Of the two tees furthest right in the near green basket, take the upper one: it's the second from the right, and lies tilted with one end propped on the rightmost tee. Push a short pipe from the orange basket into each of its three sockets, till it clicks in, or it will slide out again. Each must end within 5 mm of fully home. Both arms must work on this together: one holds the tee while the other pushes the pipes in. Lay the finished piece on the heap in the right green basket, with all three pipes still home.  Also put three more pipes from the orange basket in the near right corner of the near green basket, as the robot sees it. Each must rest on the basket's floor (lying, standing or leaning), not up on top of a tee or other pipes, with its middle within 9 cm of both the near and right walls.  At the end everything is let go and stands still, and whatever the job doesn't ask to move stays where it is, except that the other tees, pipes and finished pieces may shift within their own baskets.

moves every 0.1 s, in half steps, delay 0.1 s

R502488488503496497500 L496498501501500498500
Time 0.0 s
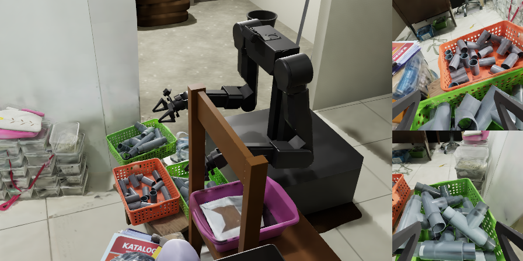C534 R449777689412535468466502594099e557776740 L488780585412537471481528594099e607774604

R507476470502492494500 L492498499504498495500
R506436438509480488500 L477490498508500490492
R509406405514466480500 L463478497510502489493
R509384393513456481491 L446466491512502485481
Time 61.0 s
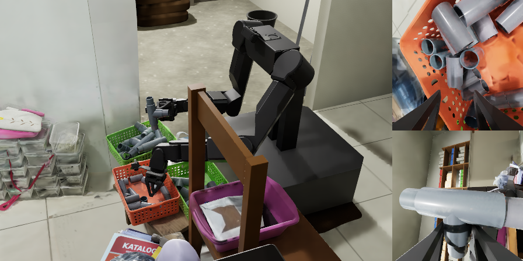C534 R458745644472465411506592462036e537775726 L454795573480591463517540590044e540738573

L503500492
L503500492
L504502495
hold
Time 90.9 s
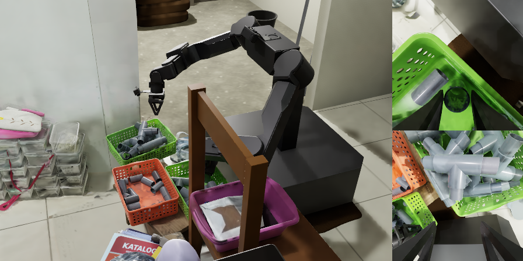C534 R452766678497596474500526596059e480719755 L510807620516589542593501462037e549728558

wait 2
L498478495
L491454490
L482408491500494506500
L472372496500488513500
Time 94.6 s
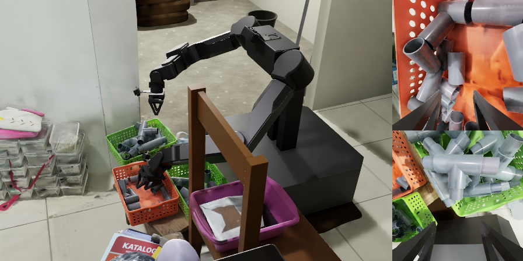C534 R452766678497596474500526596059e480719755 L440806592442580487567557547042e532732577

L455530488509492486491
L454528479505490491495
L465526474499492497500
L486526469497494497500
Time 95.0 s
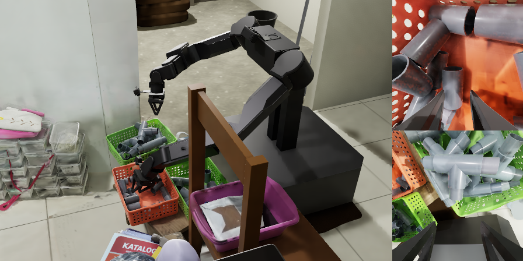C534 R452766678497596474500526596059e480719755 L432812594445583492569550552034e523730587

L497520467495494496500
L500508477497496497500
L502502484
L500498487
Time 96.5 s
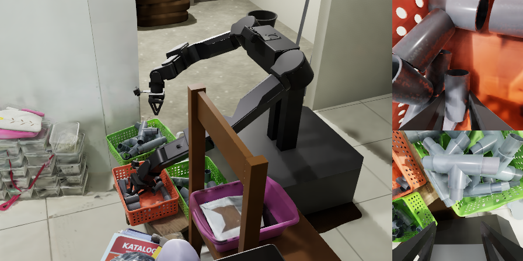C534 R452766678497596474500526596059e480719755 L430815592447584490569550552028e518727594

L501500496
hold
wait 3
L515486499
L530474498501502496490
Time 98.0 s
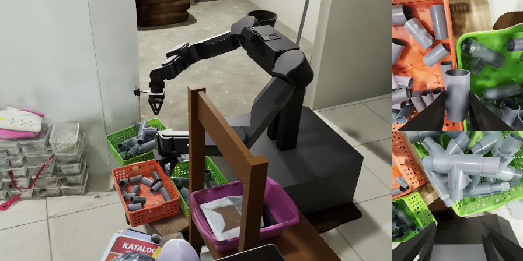C534 R452766678497596474500526596059e480719755 L471787602504600505596494528028e534722567

L619490529500518477490
L613522524492514493490e540484459
L586562532501508498490e533514480
L569594521499510497490
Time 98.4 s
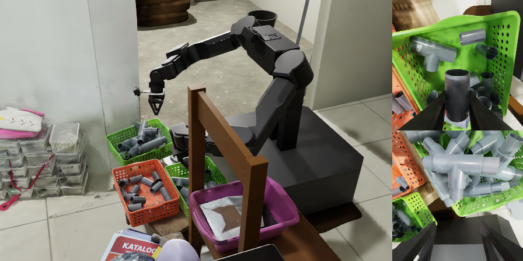C534 R452766678497596474500526596059e480719755 L492787607518598504596481521028e540719560

L533578514
L512552507e490506511
L491520501e480486508
L483500494495502502490
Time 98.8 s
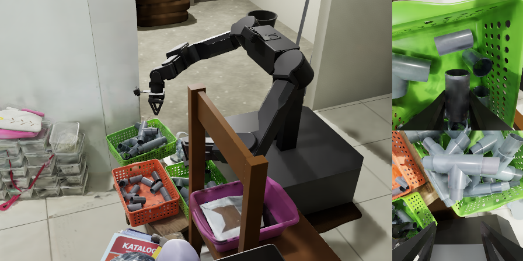C534 R452766678497596474500526596059e480719755 L502802610521598505596478518028e543724560

L479492499
L481492499
L481492499
L480492501
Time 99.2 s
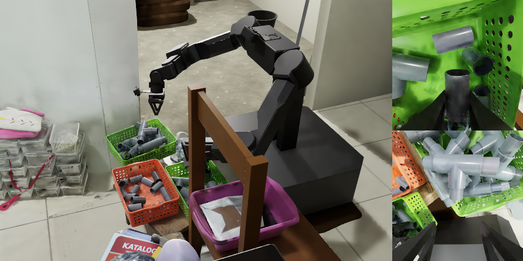C534 R452766678497596474500526596059e480719755 L502802609521598504596478518028e542723561

L485494499
L492498499
hold
hold
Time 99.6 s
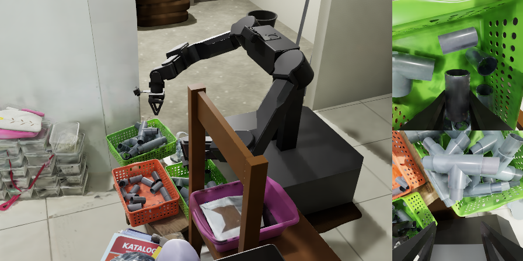C534 R452766678497596474500526596059e480719755 L500801609520598504596479518028e541723561

hold
hold
L500484500504492506490
L500470500507482509490
L509474505515472518490
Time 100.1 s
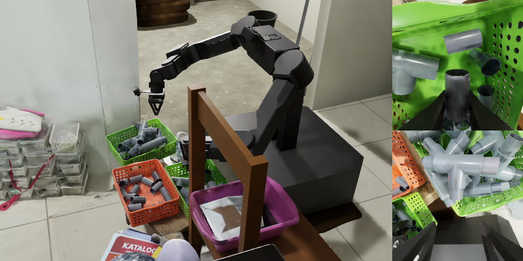C534 R452766678497596474500526596059e480719755 L498800610518598505596482522028e542722560

L518490502520462522490e574502455
L532518505513478511490e554514475
L535538509504496499490
L520530514
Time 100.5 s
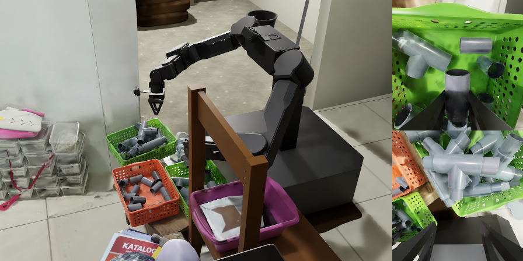C534 R452766678497596474500526596059e480719755 L498798608503599515591491541028e551722554

L514516514
L509508503
L510508502
L510508502
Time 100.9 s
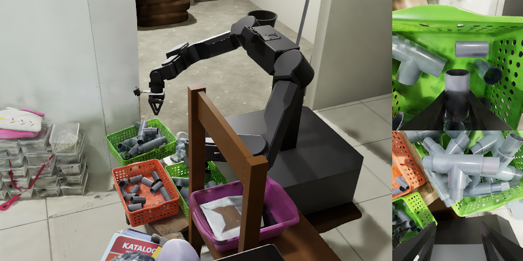C534 R452766678497596474500526596059e480719755 L499800610503599516591491540028e552724555

L508506501
L504504499
L503502499
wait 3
L504508499
L506514500
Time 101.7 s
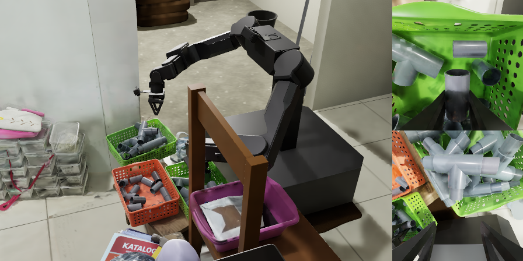C534 R452766678497596474500526596059e480719755 L500801610504599517591490540028e552725555

L508528501496500499490
L509536499
L507540505
L504542508
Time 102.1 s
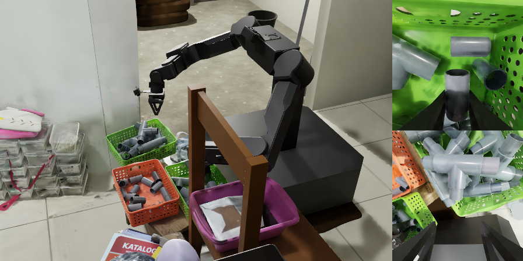C534 R452766678497596474500526596059e480719755 L502806609504599515591490541028e552726556

L500532506
L499520504
L499512504
L499510504
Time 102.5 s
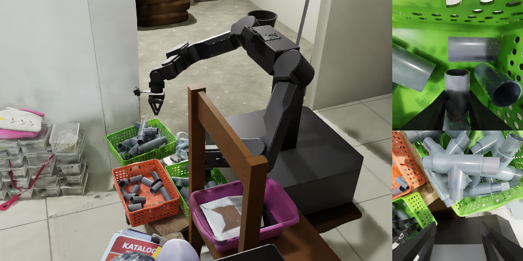C534 R452766678497596474500526596059e480719755 L502812610504599515590490542028e552729558

L500506506
L496502505
L496500505
L496500505
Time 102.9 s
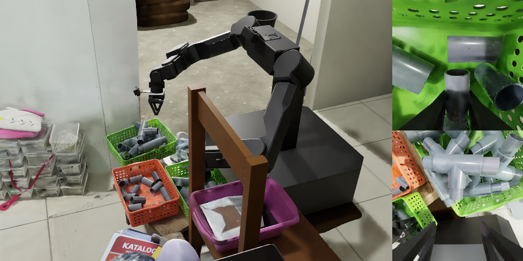C534 R452766678497596474500526596059e480719755 L503813610505599515590489542028e552730558

L496500505
L496500505
L498500506
hold
hold
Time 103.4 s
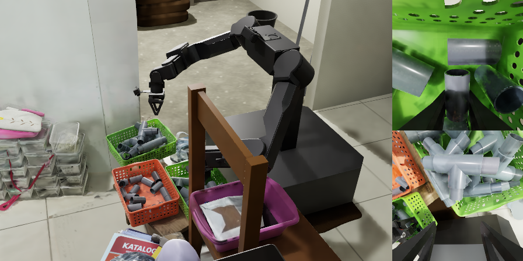C534 R452766678497596474500526596059e480719755 L502813610504599515591490541028e552730558

hold
L500498500500500500514
L500500500500500500511
L499498502500500500510
L500498500
hold
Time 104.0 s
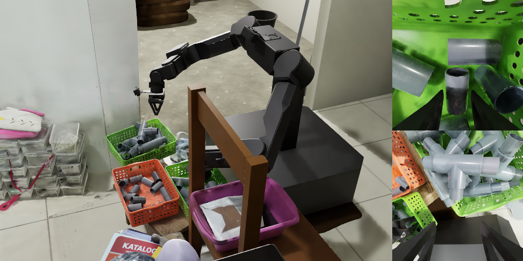C534 R452766678497596474500526596059e480719755 L502813610504599515591490541037e551730558

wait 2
L493474495
L489448490
L484398490
L479358488
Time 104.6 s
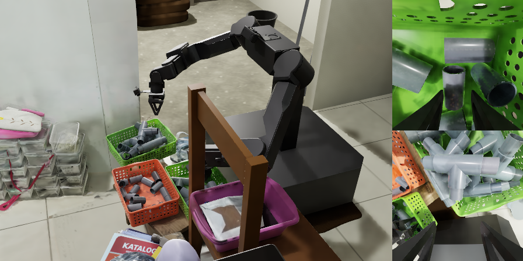C534 R452766678497596474500526596059e480719755 L503809611508599514590487541037e551728557

L482354491501502509517
L490372505501502509517
L500410513502504505510
L498436506
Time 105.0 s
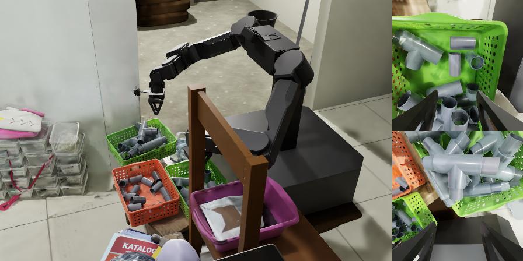C534 R452766678497596474500526596059e480719755 L501786610506599514591488540052e552718552

L497464497e493460489
L496478492e495466490
L502488490
L503494497
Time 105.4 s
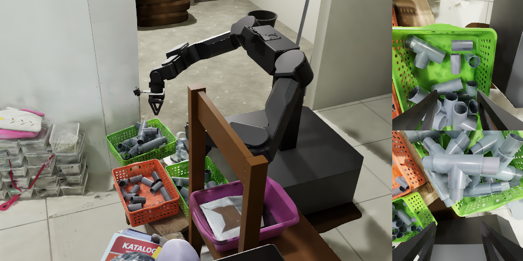C534 R452766678497596474500526596059e480719755 L500779610504599514591490540052e551712550

L505496498
L503496497
L501498496
hold
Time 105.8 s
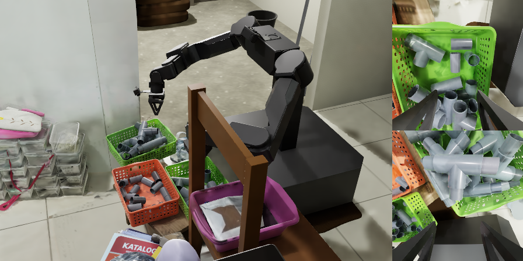C534 R452766678497596474500526596059e480719755 L501779610504599514591490540052e552712550

hold
hold
hold
hold
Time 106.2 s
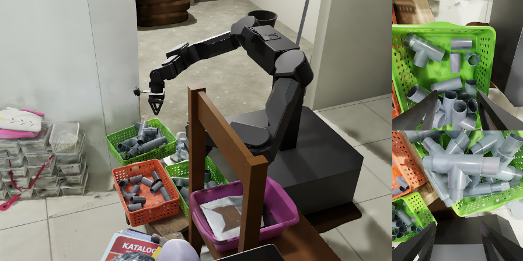C534 R452766678497596474500526596059e480719755 L501779610504599514591490540052e552712550

hold
hold
hold
hold
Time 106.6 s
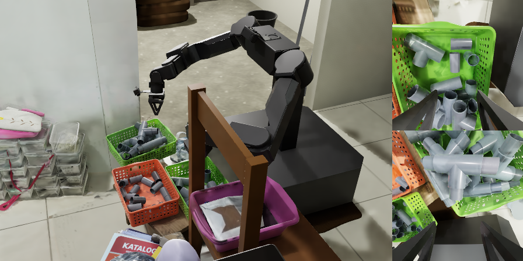C534 R452766678497596474500526596059e480719755 L501779610505599514591490540052e552712550

hold
hold
hold
hold
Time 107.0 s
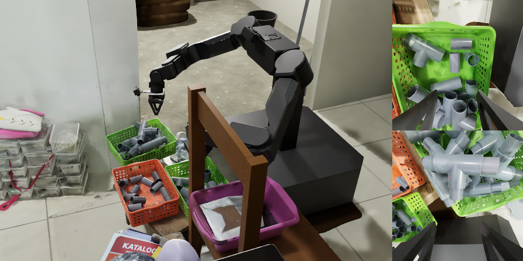C534 R452766678497596474500526596059e480719755 L501779610505599514591490540052e552712550

done
